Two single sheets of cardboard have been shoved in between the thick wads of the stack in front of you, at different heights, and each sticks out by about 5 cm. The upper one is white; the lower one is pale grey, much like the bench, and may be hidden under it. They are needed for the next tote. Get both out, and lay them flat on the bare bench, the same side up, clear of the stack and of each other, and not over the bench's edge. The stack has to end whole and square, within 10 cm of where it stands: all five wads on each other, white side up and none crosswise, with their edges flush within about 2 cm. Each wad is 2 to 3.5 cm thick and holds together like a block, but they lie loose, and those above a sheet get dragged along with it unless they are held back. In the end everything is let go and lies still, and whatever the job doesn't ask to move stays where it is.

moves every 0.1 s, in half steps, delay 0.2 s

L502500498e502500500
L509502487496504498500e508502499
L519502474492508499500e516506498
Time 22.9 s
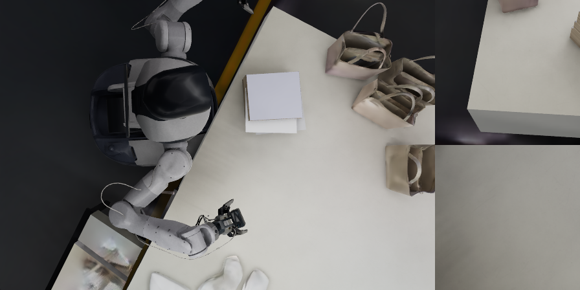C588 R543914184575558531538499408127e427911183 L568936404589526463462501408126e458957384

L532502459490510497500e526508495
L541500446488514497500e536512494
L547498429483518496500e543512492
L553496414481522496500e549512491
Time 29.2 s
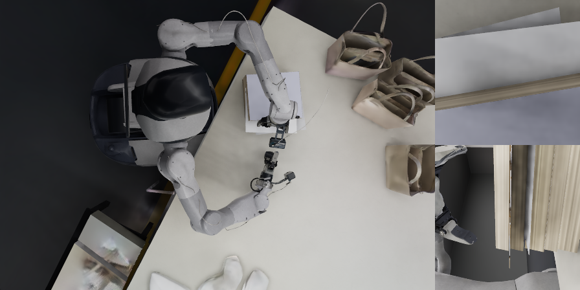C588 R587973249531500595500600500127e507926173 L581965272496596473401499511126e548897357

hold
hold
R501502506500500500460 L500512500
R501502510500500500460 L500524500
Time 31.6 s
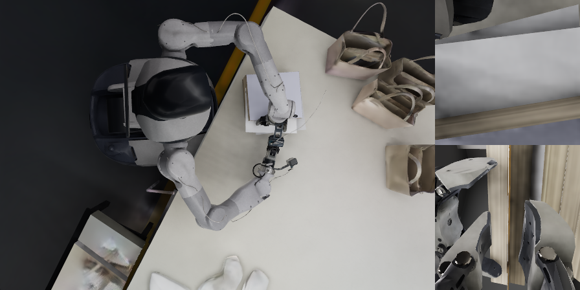C588 R590973265531500595500600500021e512928177 L581976273496596473401499511126e547900358

R499500512
R499500512
R499500510
R499500510
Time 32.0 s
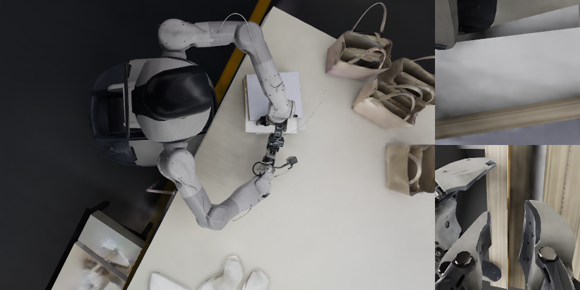C588 R590973267531500595500600500021e512929177 L581976273496596473401499511126e547900358

R499500512
R499498510
R499498510500500502493
R499500510500500500493
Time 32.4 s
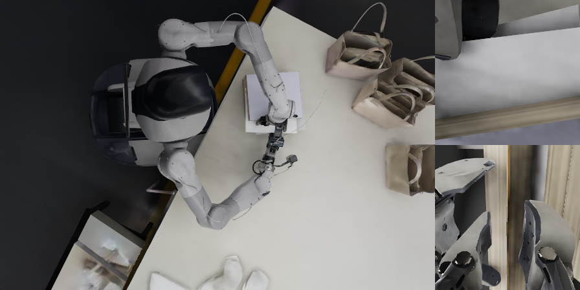C588 R590973269531500595500600500021e513929178 L581976273496596473401499511126e547900358

R499500510500500500495
R499500510
R499500506500500500485
R498500504500500500485
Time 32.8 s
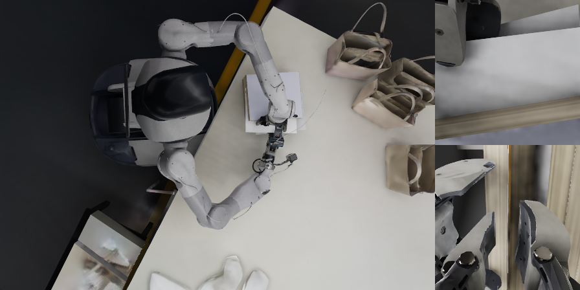C588 R590973270531500595500600500010e513929178 L581976273496596473401499511126e547900358

R500500502500500500495
hold
hold
hold
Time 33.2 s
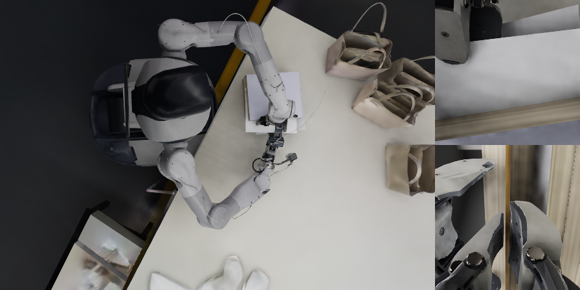C588 R590973271531500595500600500002e513929178 L581976273496596473401499511126e547900358

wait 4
R501500488
R502500476
R503500468
R505500469
R506500465
R508498461
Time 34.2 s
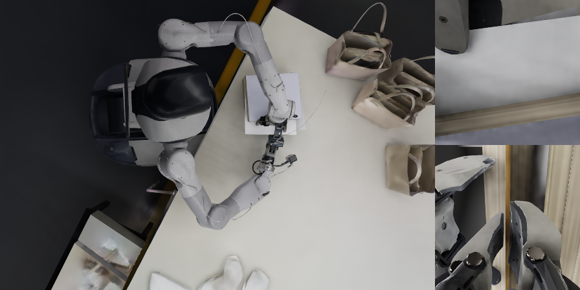C588 R589973268530500595500600500002e512929177 L581976273496596473401499512126e547900358

R510500459
R510500459
R510500459
R510498459
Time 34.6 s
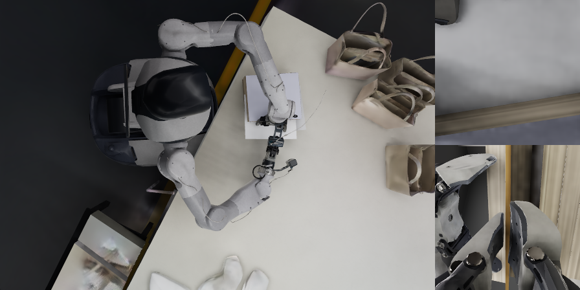C588 R589973262529499596500600501002e511928176 L581976273496596473401499512126e547900358

R508500459
R507500469
R507500469
R506500465
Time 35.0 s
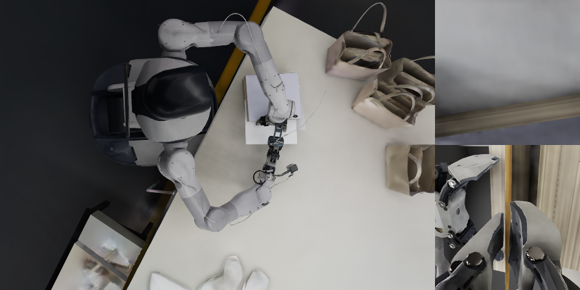C588 R590973256530499595500600501002e510928176 L581976273496596473401499512126e547900358

R508500459
R506500459
R506500459
R508500459
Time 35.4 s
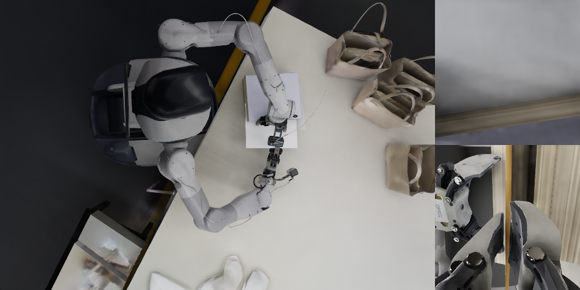C588 R590973250530499596500600501002e510927175 L581976273496596473401499512126e547900358

R508500459
R507500471
R507500471
R507498467
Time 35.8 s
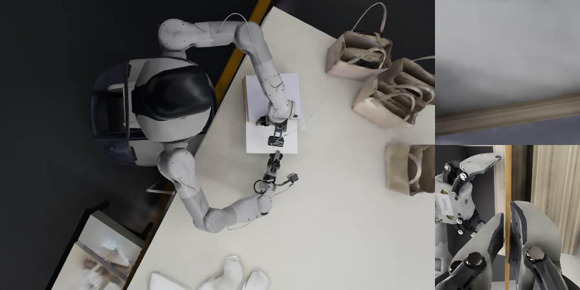C588 R591973246530500595500600500002e509927175 L581976273496596473401499511126e547900358

R508498463
R508498463
R506498465
R507498467
